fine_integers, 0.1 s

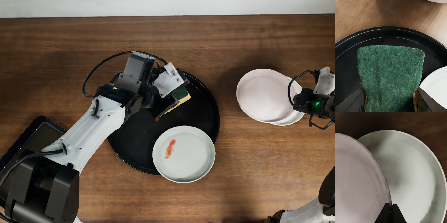R 388 -377 78, 54 15 -83, -19 -94 -30, 3. L 373 5 141, 32 -58 -75, -85 -52 4, 45. Camera 24 27 901, 37 -1 -93, -2 -100 1
38796,-37671,7820,-27687,3968,-7877,320,37297,517,14064,23017,-12767,8408,4499

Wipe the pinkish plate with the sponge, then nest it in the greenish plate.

39669,-37727,8513,-27465,3826,-8180,0,37278,839,14736,22868,-12904,8609,4180
